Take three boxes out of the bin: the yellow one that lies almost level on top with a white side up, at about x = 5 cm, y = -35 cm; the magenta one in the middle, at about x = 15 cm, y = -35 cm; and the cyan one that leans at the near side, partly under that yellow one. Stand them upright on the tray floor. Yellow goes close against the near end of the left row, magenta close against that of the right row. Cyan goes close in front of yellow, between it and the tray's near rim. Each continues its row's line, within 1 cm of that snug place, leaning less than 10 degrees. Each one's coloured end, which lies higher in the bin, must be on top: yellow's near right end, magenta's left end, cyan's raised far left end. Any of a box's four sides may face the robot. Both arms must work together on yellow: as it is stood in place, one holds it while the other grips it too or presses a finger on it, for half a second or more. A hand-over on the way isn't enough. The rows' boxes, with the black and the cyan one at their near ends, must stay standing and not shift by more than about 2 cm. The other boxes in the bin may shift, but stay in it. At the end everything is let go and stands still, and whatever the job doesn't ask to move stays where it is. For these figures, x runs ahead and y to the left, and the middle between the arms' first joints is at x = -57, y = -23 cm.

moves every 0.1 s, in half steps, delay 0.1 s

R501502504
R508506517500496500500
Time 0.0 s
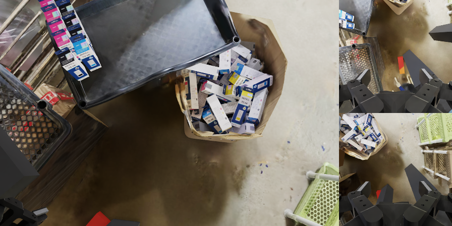C579 R580596234499600500566501425085 L454594245500600500567500426085

R515512537500492498500
R521520560502486498500
R529532579502482498500
R532544598502478498500
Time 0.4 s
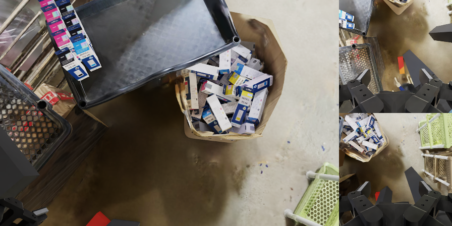C579 R583599241500600501571501429085 L454594245500600500567500426085

R534558612503476496500
R532572626503472496500
R530590638503470496500
R525608645503466496500
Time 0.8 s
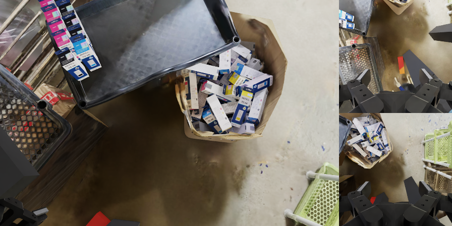C579 R589609263501600503581501441085 L454594245500600500567500426085

R518630650503464494500
R508650649503462494500
R498670645503462494500
R488686636503460494500
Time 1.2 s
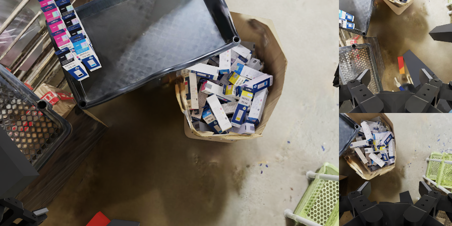C579 R592633290504600506592499461085 L454594245500600500567500426085

R475704624503460494500
R464718608503460492500
R452730590503460492500
R443736568503460492500
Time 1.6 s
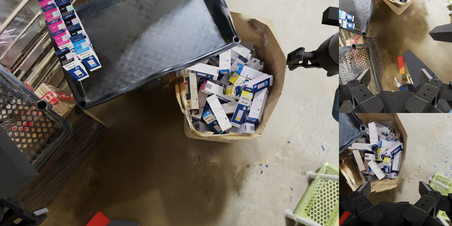C579 R588670313506599511599496485085 L454594245500600500567500426085

R436738547501460494500
R432736524501462494500
R431732504501464494500
R430720483503466494500
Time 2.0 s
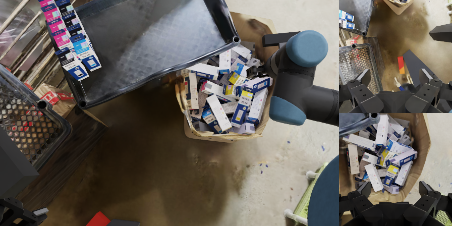C579 R577712322507599514599491510085 L454594245500600500567500426085

R432706468503468494500
R434690456501470494500
R441670447501474494500
R448648444501476494500
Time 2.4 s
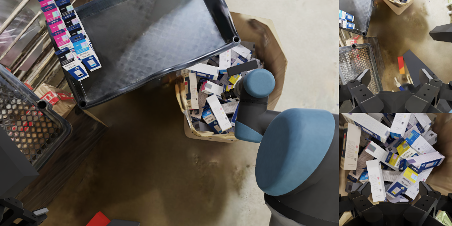C579 R565748317508598518595487529085 L454594245500600500567500426085

R456624443501480496500
R465598450501484496500
R474572460500488498500
R484544473500492498500
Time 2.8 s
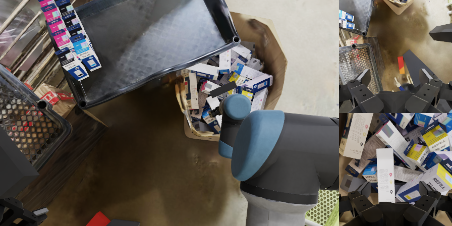C579 R557769308508598520590484540085 L454594245500600500567500426085

R492522485
R497510491
R499506494
R497506493
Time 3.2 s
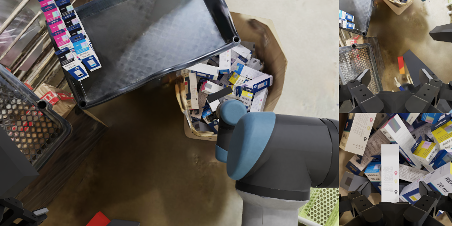C579 R556773306508597521589484542085 L454594245500600500567500426085

R497504493
R499504494
R501504494
R501502496
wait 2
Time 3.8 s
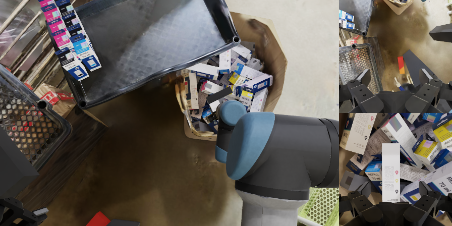C579 R556773306508598520589484542085 L454594245500600500567500426085

hold
R501512496498500500477
R501524492498500500477
R501532490500500500480
R501530492
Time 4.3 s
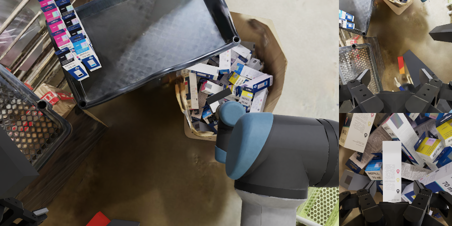C579 R556776305508598520589484542064 L454594245500600500567500426085

R503530494
R503532494
R503524496
R502524498
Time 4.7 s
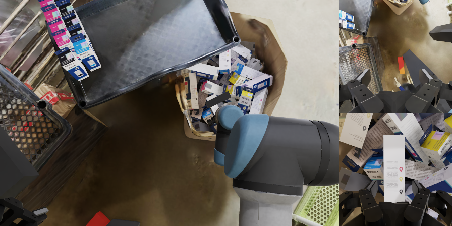C579 R556782303508598520589484542062 L454594245500600500567500426085

R502524502
R502524502
R501524504
R503526507
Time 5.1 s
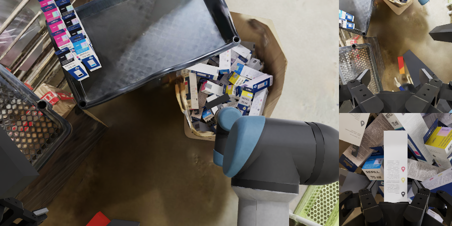C579 R556786303508598520589484542062 L454594245500600500567500426085

R503522507
R501512504
R500504502500500500460
R502502502500500500460
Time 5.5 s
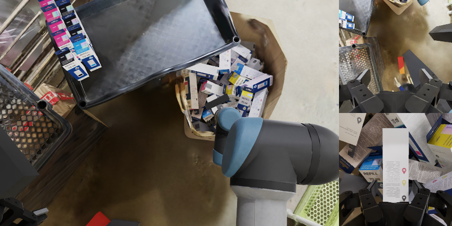C579 R557789303508598520589484542061 L454594245500600500567500426085

R502500502500500500461
R500500502500500502477
R500500502500500502481
R500500502500500500481
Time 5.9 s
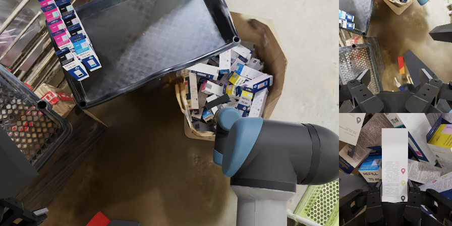C579 R557789303508598520589484542039 L454594245500600500567500426085

R500500502500500500481
hold
hold
hold
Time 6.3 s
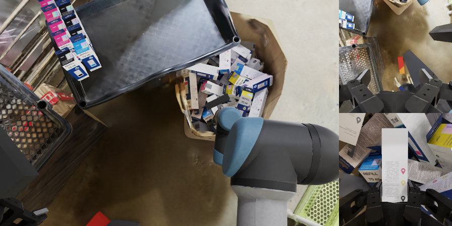C579 R557789303508598520589484542039 L454594245500600500567500426085

hold
R493480503502494498490
R489460504504490499490
R485444508504486499490
R484440512506488499490
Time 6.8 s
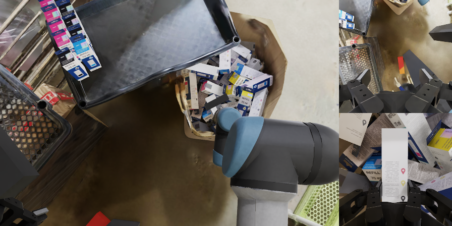C579 R556785303508597521588483545039 L454594245500600500567500426085

R482438513506486499490
R482436511507486497490
R482434511507486497490
R482434511507486497490
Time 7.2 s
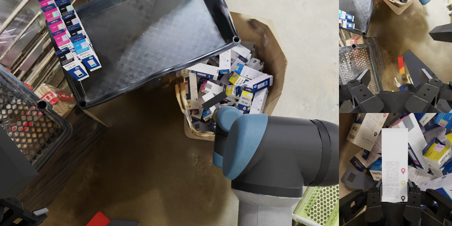C579 R553776304507597524583481552039 L454594245500600500567500426085

R484434514509484497490
R483434516509482495490
R483430520512476490490
R480426523514470486490
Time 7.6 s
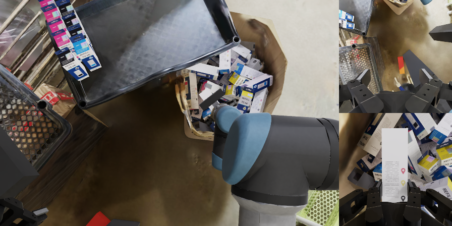C579 R550765306506595529577477560039 L454594245500600500567500426085

R480420525519466483490
R480418527519466481490
R480416527519464481490
R480418527519464481490
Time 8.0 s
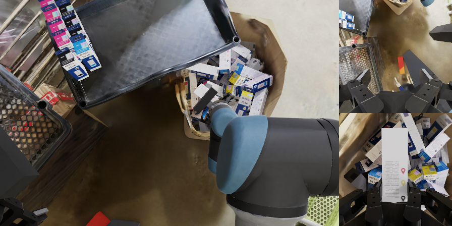C579 R546752309509591540560463571039 L454594245500600500567500426085

R475418529521464481490
R469418530521464481490
R457416532523464481490
R447416532523466481490
